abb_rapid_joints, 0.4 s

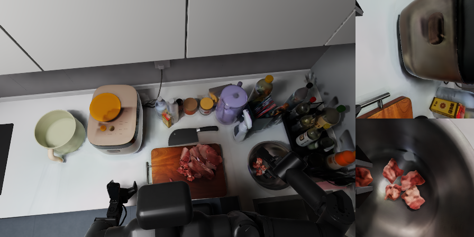R joints 76 -80 -42 -112 -41 53 27, 220 -528 66, 1 1 -100, 59 -81 0, 27. L joints 58 9 3 -142 4 27 -3, 256 229 110, 81 -12 -57, -15 -99 -1, 107. Camera 65 -45 1342, 38 -3 -93, -10 -99 -1
T_ROB_R: MoveAbsJ [76.1,-80.2,-41.7,-111.7,-41.3,52.5,26.7], vmax, fine, tool0;
T_ROB_R: g_MoveTo 27.2;
T_ROB_L: MoveAbsJ [57.9,9.3,2.9,-142.3,4.1,27.3,-3.0], vmax, fine, tool0;
T_ROB_L: g_MoveTo 106.6;

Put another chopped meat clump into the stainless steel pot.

T_ROB_R: MoveAbsJ [75.9,-85.7,-34.7,-105.7,-47.8,46.1,20.6], vmax, fine, tool0;
T_ROB_R: g_MoveTo 45.5;
